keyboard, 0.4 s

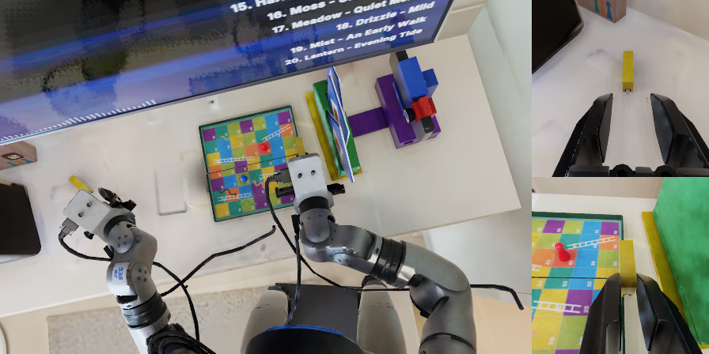R -29 814 183, -17 49 85, 98 -2 21, 12. L -403 812 118, -67 51 54, 63 0 78, 32. Camera 850, -11 98 18, 99 12 0

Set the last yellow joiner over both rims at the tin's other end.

R> x12
